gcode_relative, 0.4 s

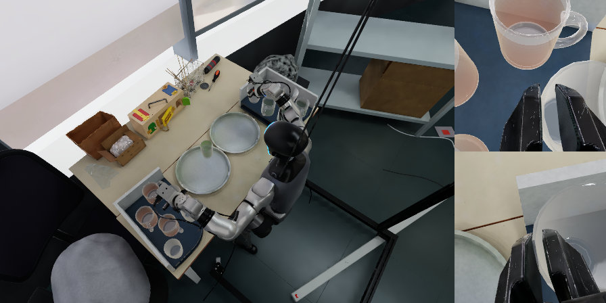R 408 -319 161, 74 -12 -66, 0 -98 18, 7. L 300 362 165, 75 5 -66, 14 -99 8, 10. Camera -148 498 1164, 34 -39 -85, -76 -65 0

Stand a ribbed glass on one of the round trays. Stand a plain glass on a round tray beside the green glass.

T1 G91 G1 X0.0 Y-0.2 Z0.1 A0.0 B0.0 C0.0 S0.0
T2 G91 G1 X0.1 Y-0.2 Z0.2 A0.0 B0.0 C0.0 S0.0
